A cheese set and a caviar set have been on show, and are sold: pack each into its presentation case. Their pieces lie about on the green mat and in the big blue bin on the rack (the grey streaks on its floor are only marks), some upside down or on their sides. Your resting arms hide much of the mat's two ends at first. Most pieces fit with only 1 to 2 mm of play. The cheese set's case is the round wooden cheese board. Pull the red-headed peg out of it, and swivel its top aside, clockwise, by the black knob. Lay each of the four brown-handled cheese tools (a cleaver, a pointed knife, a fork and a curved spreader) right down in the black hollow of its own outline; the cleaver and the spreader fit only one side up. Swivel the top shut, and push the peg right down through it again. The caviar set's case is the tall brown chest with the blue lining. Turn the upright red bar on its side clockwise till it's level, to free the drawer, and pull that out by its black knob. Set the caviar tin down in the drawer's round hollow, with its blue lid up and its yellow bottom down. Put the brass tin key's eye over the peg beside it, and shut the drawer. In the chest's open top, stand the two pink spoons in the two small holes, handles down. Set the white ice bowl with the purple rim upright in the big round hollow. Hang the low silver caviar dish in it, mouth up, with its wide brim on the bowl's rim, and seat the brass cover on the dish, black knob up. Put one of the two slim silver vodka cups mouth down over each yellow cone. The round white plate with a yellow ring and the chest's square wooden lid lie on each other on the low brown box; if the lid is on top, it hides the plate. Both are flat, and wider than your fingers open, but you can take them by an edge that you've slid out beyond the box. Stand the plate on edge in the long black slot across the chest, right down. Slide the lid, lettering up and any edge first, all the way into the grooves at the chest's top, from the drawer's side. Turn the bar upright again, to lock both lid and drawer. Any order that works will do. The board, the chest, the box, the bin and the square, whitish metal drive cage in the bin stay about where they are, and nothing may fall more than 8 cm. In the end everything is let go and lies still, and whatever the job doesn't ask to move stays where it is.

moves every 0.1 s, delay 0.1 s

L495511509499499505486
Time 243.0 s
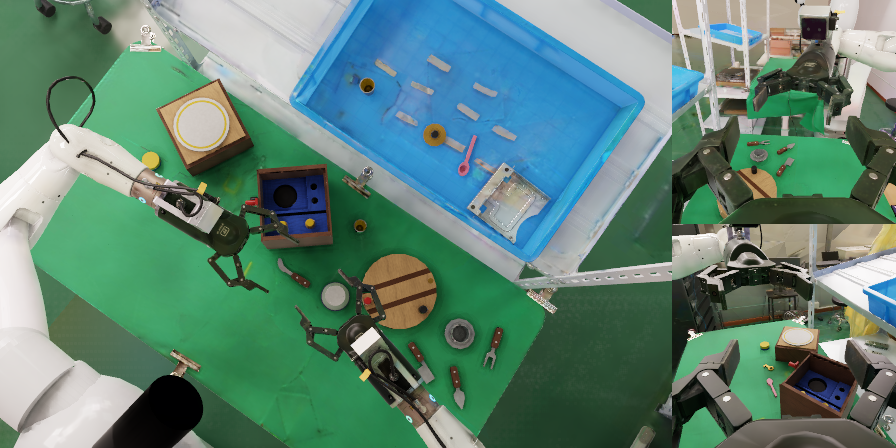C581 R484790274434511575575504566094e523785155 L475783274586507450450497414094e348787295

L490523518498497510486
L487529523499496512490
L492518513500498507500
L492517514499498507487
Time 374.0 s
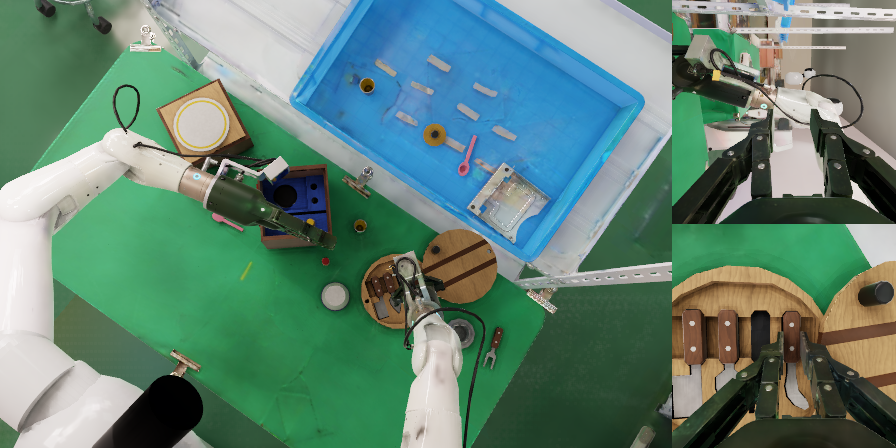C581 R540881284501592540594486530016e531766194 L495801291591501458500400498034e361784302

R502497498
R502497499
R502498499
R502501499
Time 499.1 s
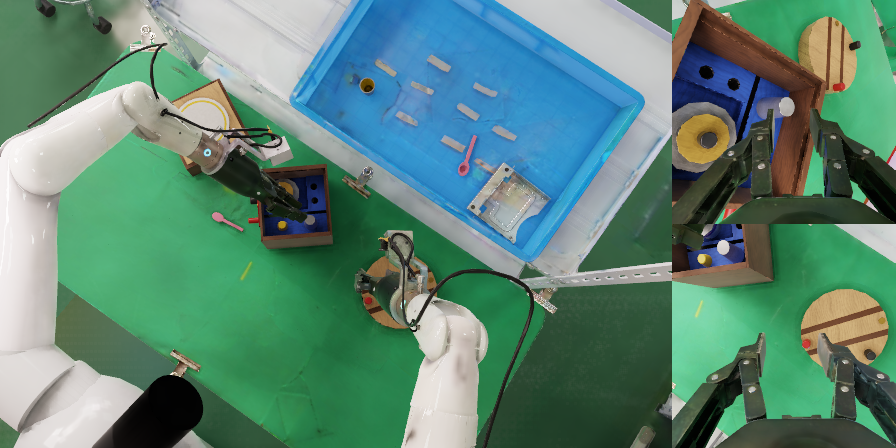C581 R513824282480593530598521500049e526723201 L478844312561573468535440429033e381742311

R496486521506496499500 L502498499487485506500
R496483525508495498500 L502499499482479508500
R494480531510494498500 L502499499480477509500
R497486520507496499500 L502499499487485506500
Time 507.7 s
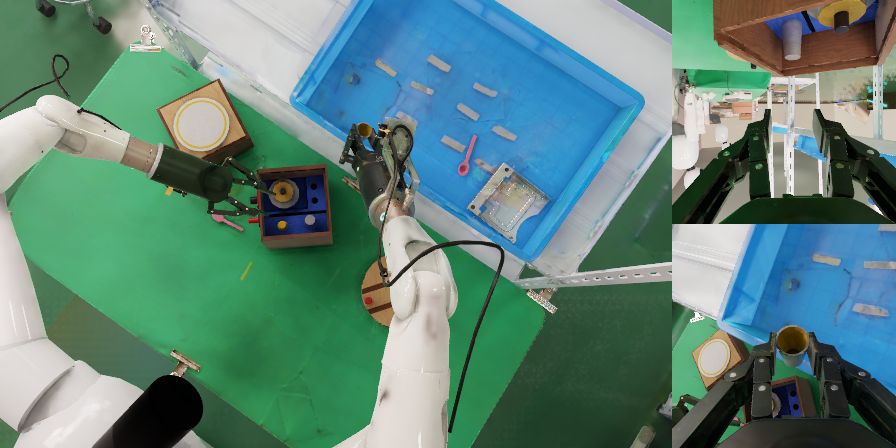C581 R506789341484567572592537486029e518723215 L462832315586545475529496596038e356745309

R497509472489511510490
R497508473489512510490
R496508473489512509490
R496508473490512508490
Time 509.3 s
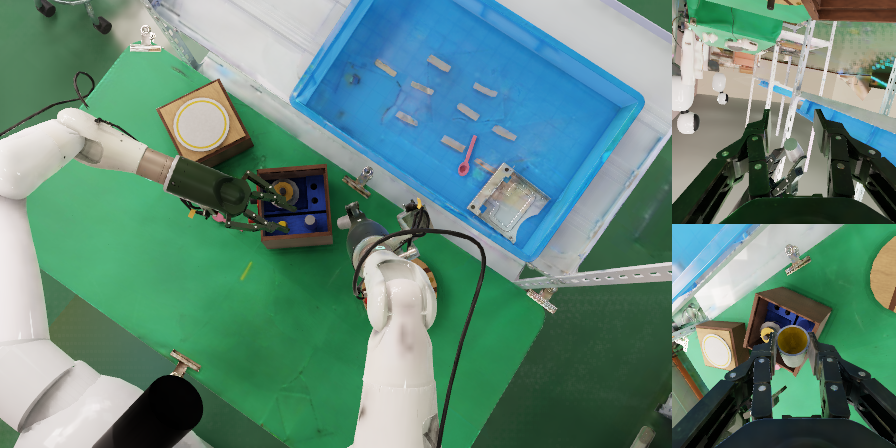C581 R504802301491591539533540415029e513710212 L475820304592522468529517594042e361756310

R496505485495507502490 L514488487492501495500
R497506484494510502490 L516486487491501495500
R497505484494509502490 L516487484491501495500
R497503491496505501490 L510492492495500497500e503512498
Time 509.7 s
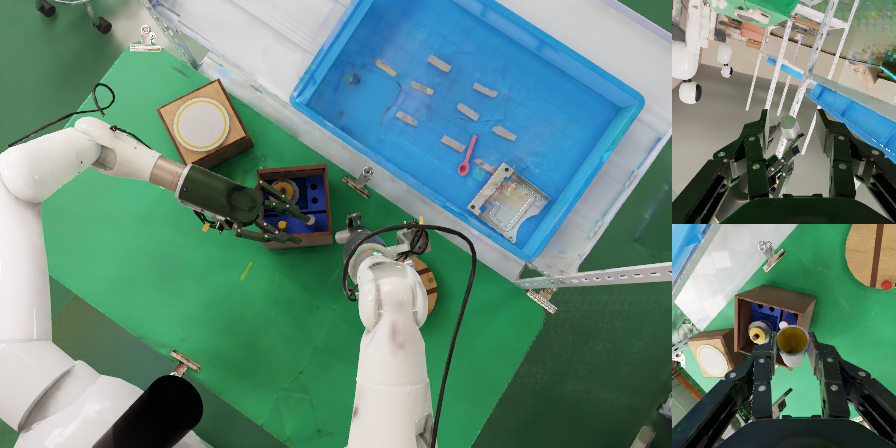C581 R503805295493594533519534408029e512708212 L481815298593511465531527591044e365761310

R497503492497504501490 L507495492495501497500
R497503491497505501490e492490500 L507494494495501497500
R498503491497505501490e491489500 L508494492495501498500
R497500495498504501490 L507494494496500498500
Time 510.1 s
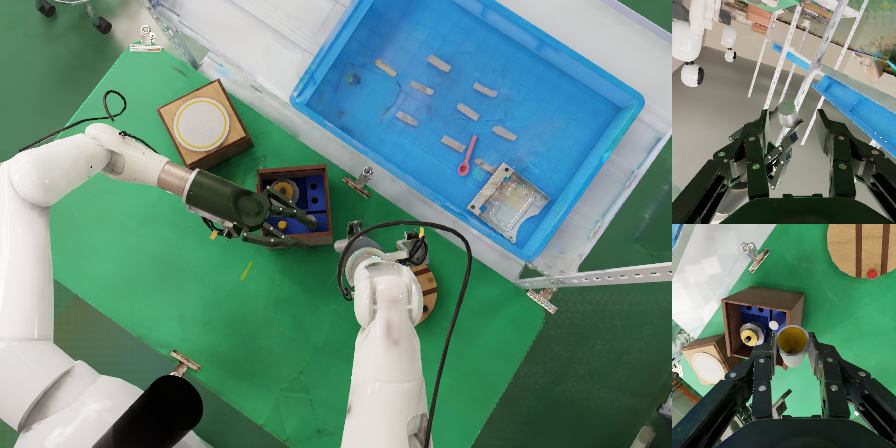C581 R503806291494596529511529405029e510706212 L484812295593504464533532589044e367766309

R497501496498503501490 L506495494497500498500
R498502495498503501490 L505496494497501498500
R498502494498503500490 L506496495497501498500
R498502494498503500490e491491501 L506496494497500499500
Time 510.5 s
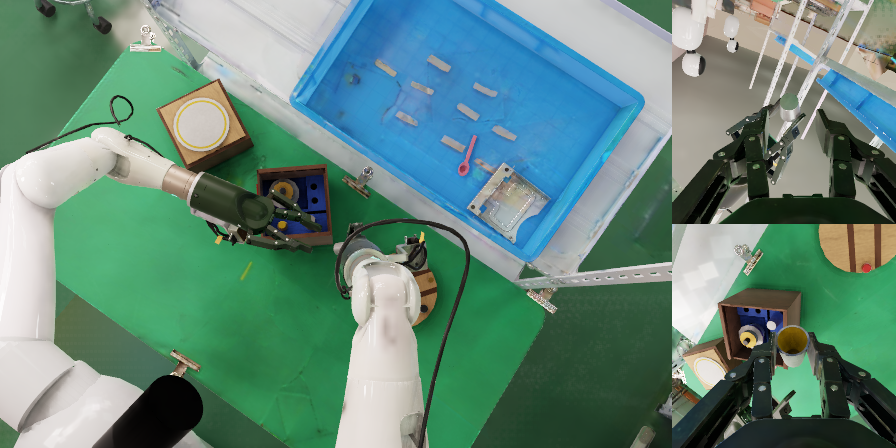C581 R503806289495596527506527404029e508704212 L487810294593500463534535587044e368768309

R498501496e490490501 L504497496e498505498
R497499500 L502499499e497505498
R497499501 L500502501
hold
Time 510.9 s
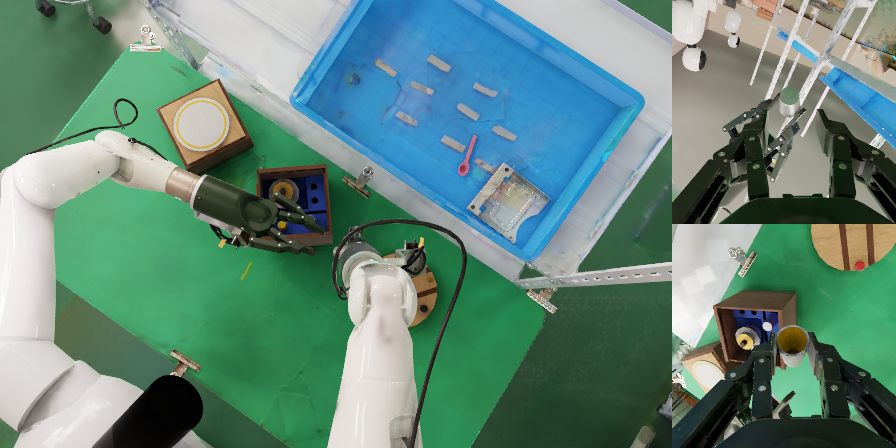C581 R503807287495596526503526404029e506702212 L488809292593498463535537586044e368769309

hold
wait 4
L508500497
L515500494
L517497492
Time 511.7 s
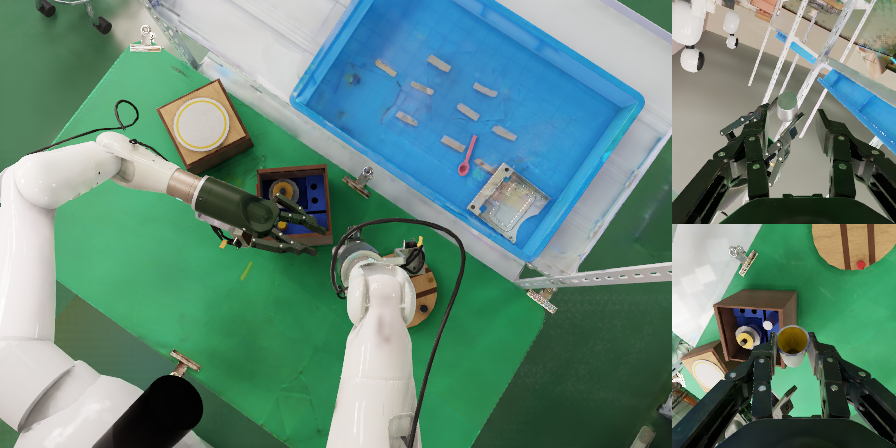C581 R502807288495596526504526404029e506702212 L490810292593499464534537586044e368769309

L514497494
L511498495
L509498495
L509498496
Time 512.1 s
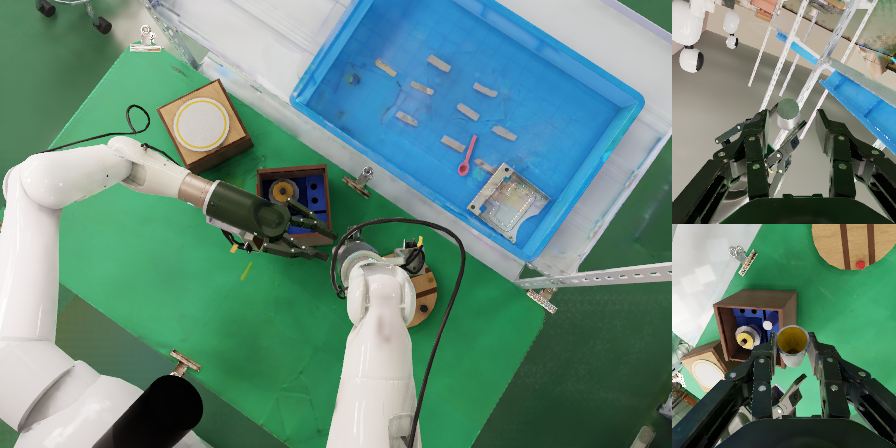C581 R502807288495596526504526404029e506702212 L494809290593499464534537586044e371769309

L509498496
L508498496
L508498496
L505498497500501500467
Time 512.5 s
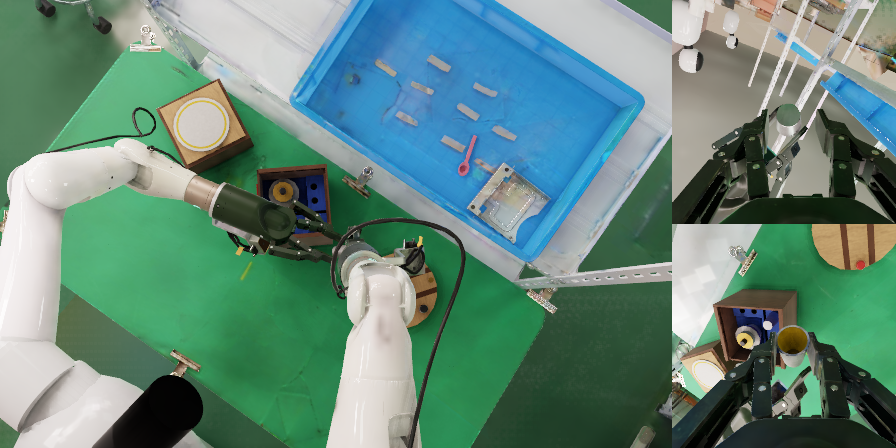C581 R502807288495596526504526404029e506702212 L497810289593499464534537586044e373769309

L503497498500501500467
L501498499501500500477
L501500500501500500488
L501500500500500500488
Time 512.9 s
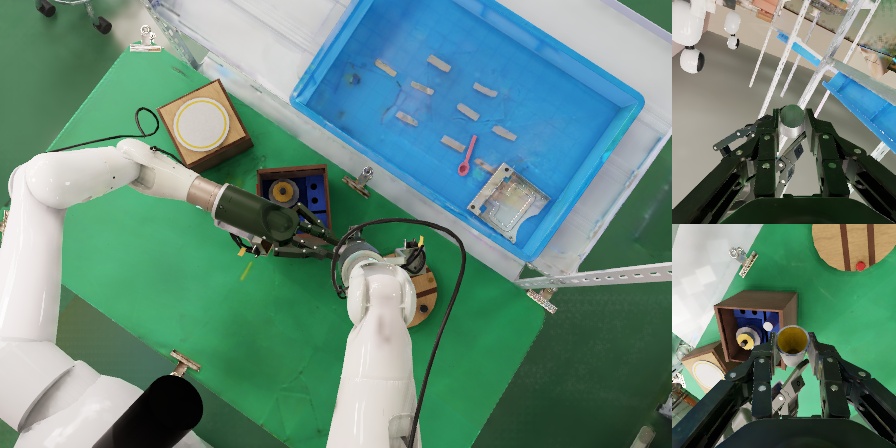C581 R503807288495596526504526404029e506702212 L498809288593499463535537586024e373768309

L501500500500500500488
hold
hold
hold
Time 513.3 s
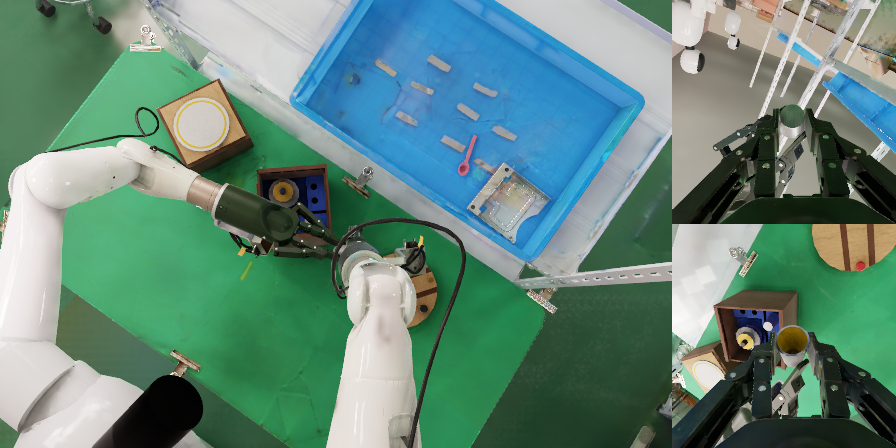C581 R503807288495596526504526404029e506702212 L498809288593499463535537586024e373768309

hold
R499500500500500501521
R499500500500500501521
R501500500500500500517
R504499501500500499505
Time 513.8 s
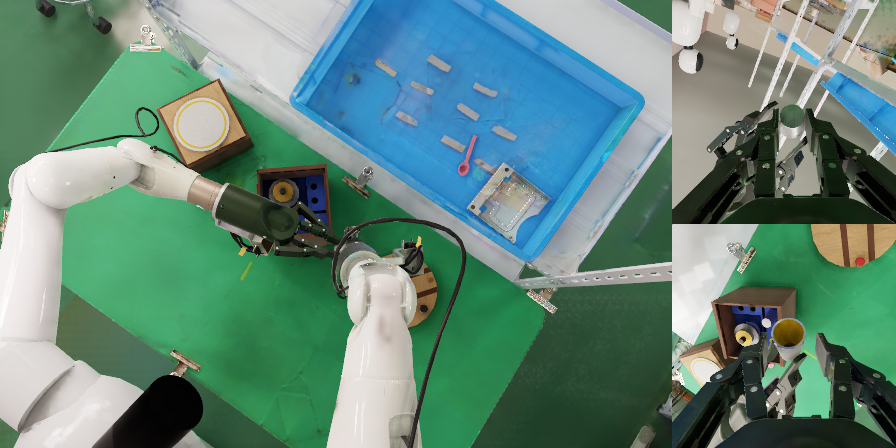C581 R501807287494597525504526403047e506702212 L499809288593499463534537586024e373768309

R503499501
hold
hold
R501493498
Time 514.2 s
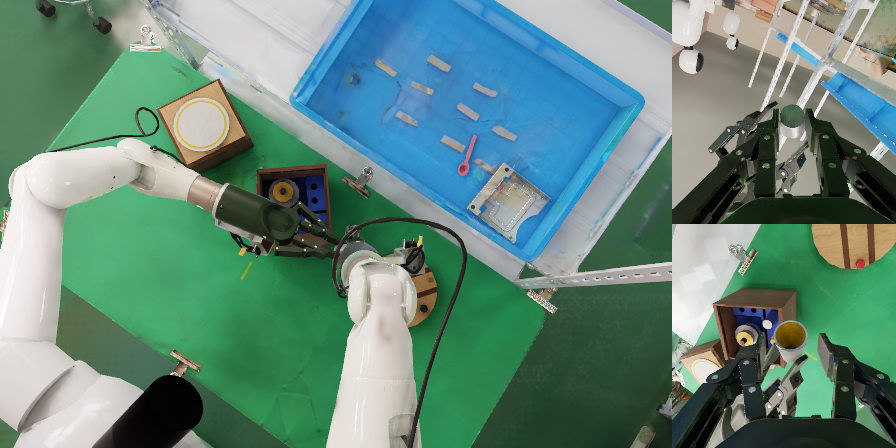C581 R502807288495596526504526403049e506702212 L499809288593499463534537586024e373768309

R501486496
R501473495
R500466493
R500477496
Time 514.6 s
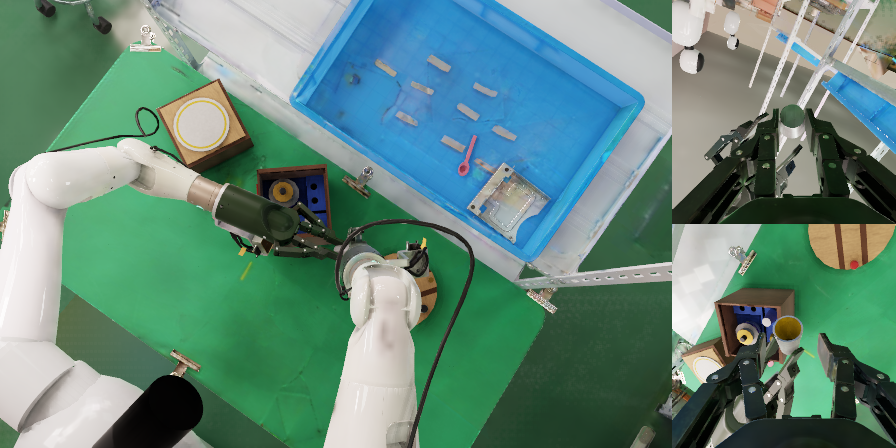C581 R503800285495597525504525403049e505700212 L498809288593499463535537586024e373768309

R499492499
R498499500
R498499500
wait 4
L500500500520500491490
L500500500541501482490
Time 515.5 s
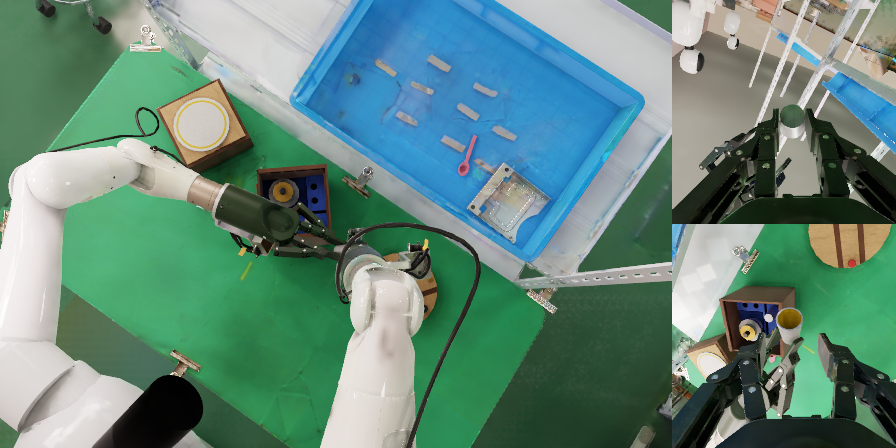C581 R503796285495597526504526403049e504698211 L499809288593499463536530588024e373768309

L499501503546500481490
L499502504547500481490
L500502503546500480490
Re494495501 L500502503546500480490
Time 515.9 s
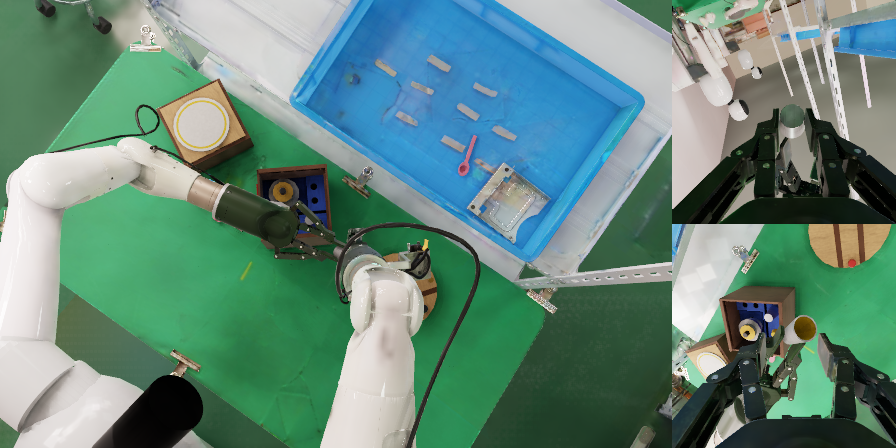C581 R503796285495597526504526403049e503698211 L499807288592499460535457583024e371770309

Re493495501 L500502503546500481490
R500499502 L499501503547500480490e488509496
L499502503547500480490e488512495
L499503504546500481490
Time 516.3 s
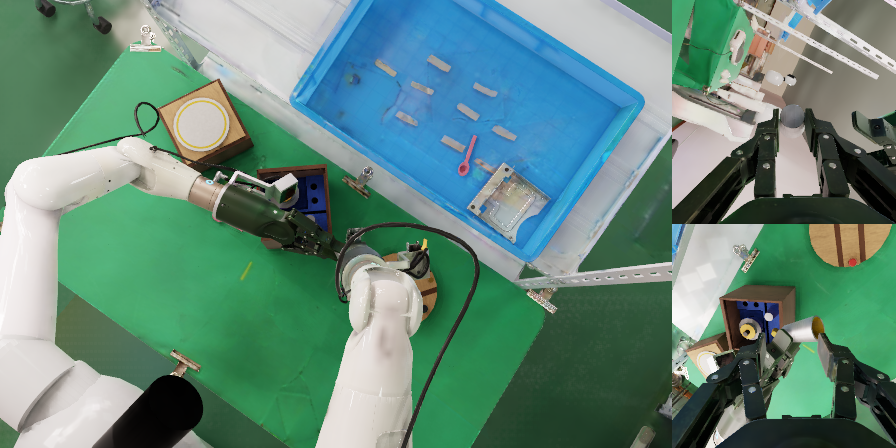C581 R502796285495597526504526403049e502697211 L499806288591500458514406530024e368773307

L500501504546500480490
L500501503547500480490
L499503503547499481490
L499501503546500480490
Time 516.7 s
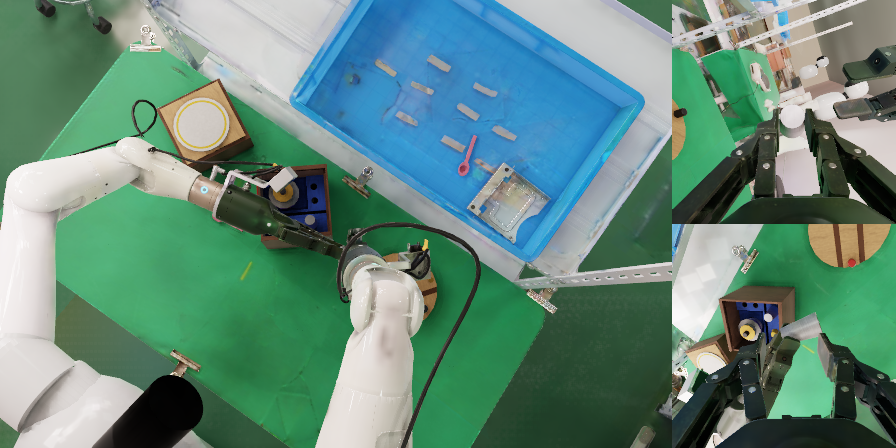C581 R503796285495597525504526403049e502697211 L498805287591502458484410460024e366776306

L499502503546500480490
Re494496501 L500502502546500480490
Re494496501 L492509507531502494490
L484516514517502507490
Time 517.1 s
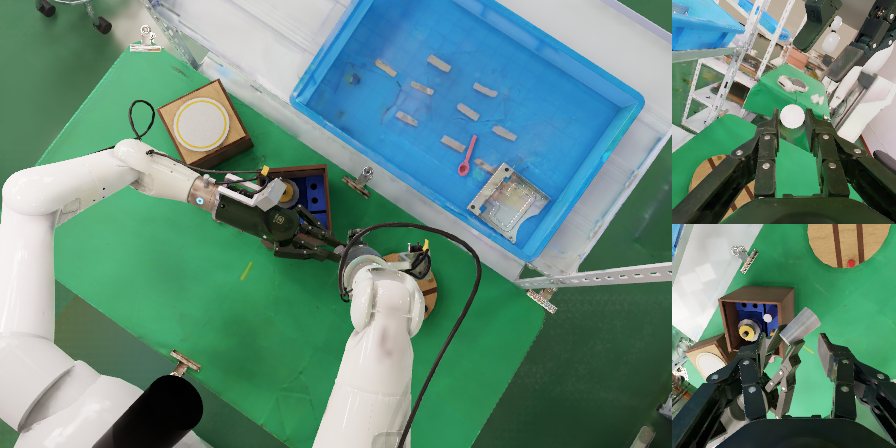C581 R503796285495597525504526403049e501696211 L497806285591505459464459416024e363778305

L480517519515502511490e487472508
L479519516515503512490
L480518518515503512490
L479518517514503512490
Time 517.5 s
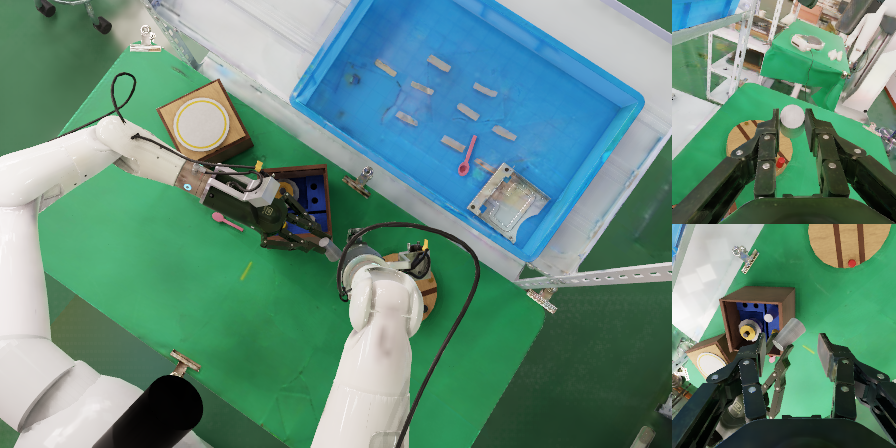C581 R503796285495597525504526403049e501696210 L490813290587527458465473410024e359767308

R505493490501493499500 L478519517514503512490
R510486480502485497500 L479518517514503512490
R513501477500486498500 L482516516512503511490
R512520479497488500500 L484514514510503509490
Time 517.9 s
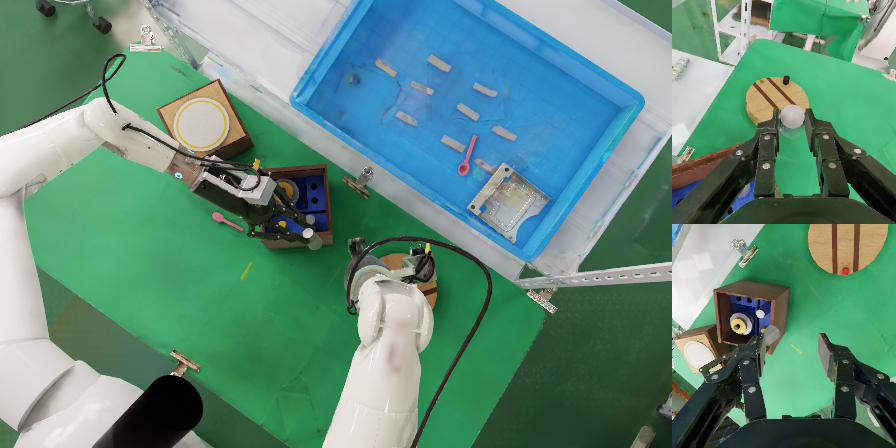C581 R505794280494596526518526405049e503695207 L481821296578550461464484408024e358755310

R509528481496489501500 L486512510509503508490
R508530482496490501500 L487512510508502508490
R508531483496491501500 L487511510508502508490
R508533483496491501500 L487512511508502508490
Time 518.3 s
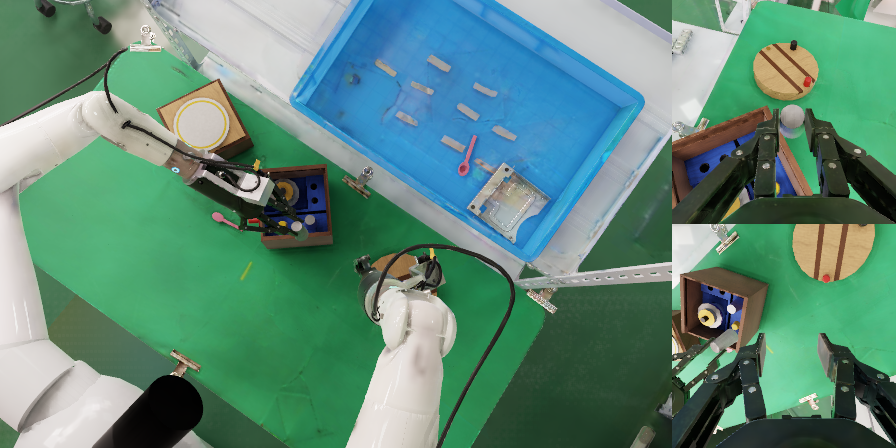C581 R509804273490598519534522409049e509700206 L475826300569563465462491408024e360748310

R505522489497494501500 L492507507506502505490
R505522489498495502500 L492508507506502505490
R507528486498492502500 L489512509507502507490
R508534482498491502500 L487513511508503508490
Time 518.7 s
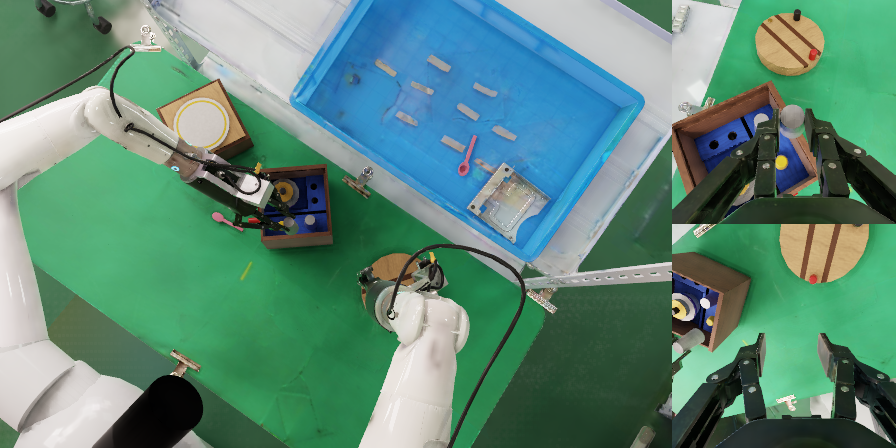C581 R511814268487598515544519412049e514705206 L471830303562572469460496409024e362742310

R505522489499495501500 L492508507505502505490
R505522489499495501500 L495513504503501503490
R507528487499492501500 L494522504503501503490
R508532483498493502500 L493525505503501504490
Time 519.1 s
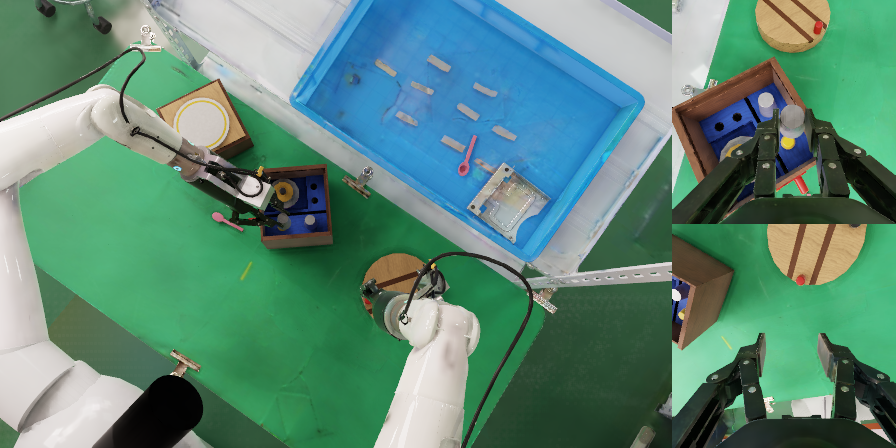C581 R513824263484598512554518418049e518711205 L467835305556578473457500410024e364740311

R505522488499496501500 L496517503502500503490
R505518491500496501500 L499514503
R504517492500495501500 L500514501e500512501
R505517491500497501500 L500513501
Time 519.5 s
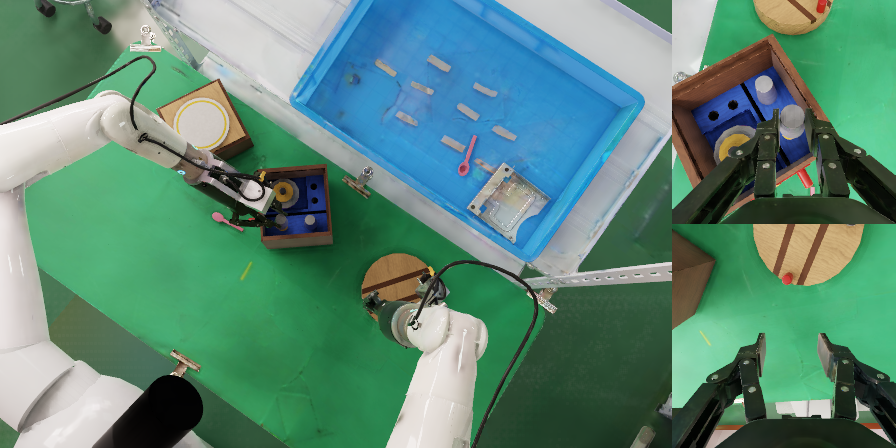C581 R515833258482598509560518422049e522717204 L466843306553581475456500410024e365742311

R504513493500498500500 L501509502
R503511494500498500500 L501508503
R502509495 L501506503
R502508495500498501500 L501505502
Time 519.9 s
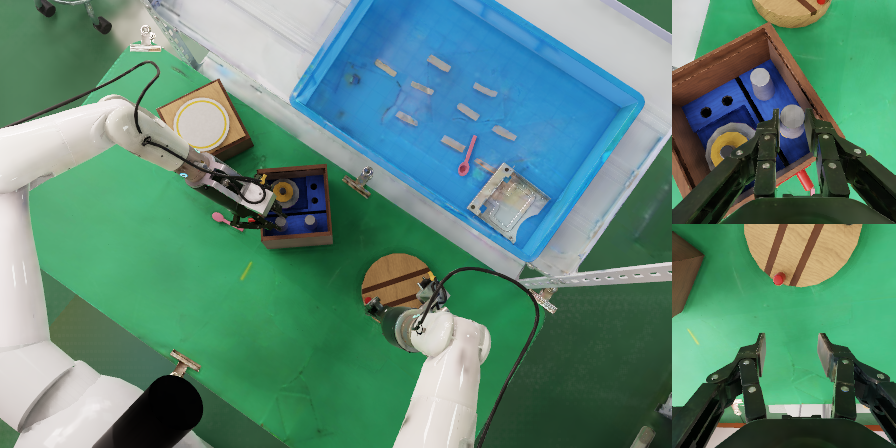C581 R517838256481598509563519425049e524720203 L466847306553581474456500410024e366745311

R503507496 L502505502
R502508495500499500500 L502505502
R502507495 L502504502
R502505497500499500500 L502502502
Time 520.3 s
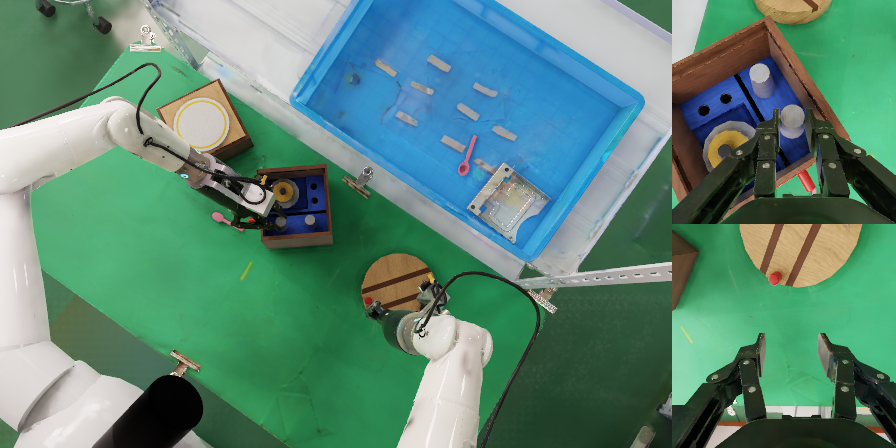C581 R517841255480598508565519427049e525721202 L465849306553581474456500410024e366746311

R502503498 L502501502
R501501499 L502500501
hold
hold
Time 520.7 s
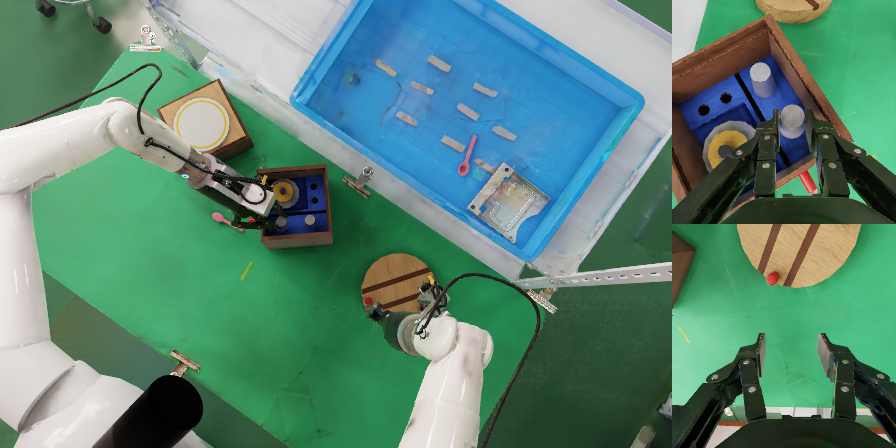C581 R518842254480598508566519427049e525722202 L466849306553581475456500410024e366747311

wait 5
L498502501501501497490
L497504502501501493490
L496507501500500495490
L498507500
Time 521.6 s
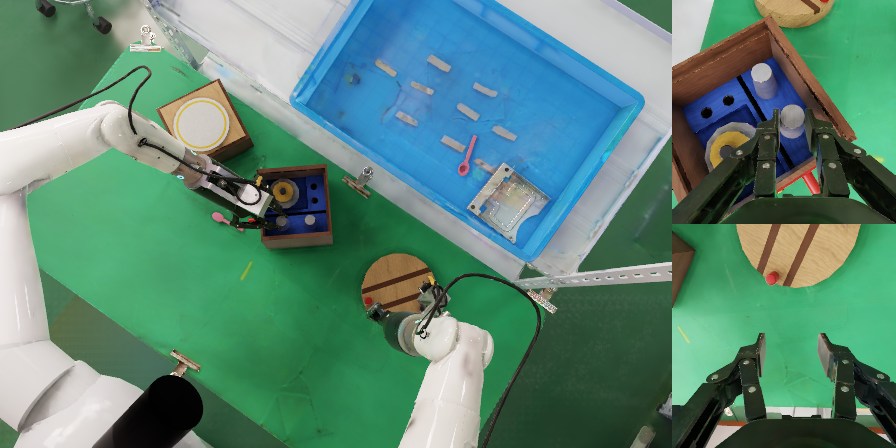C581 R518842254480598508566519427049e525722202 L465851307557578475455504411024e363750311

L501504499
L501505500
L501505500
L501505500
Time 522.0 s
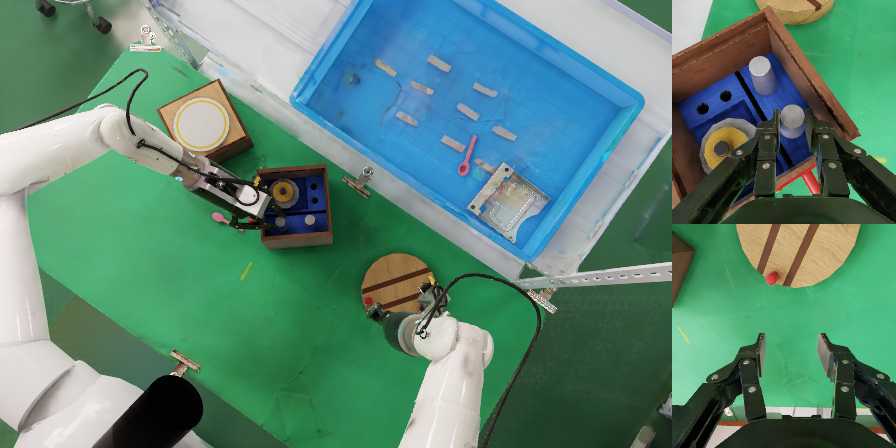C581 R518842254480598508566519427049e525722202 L465853307558578475456504410024e361752311

L501504500
L501504499
L501504499
L501503499
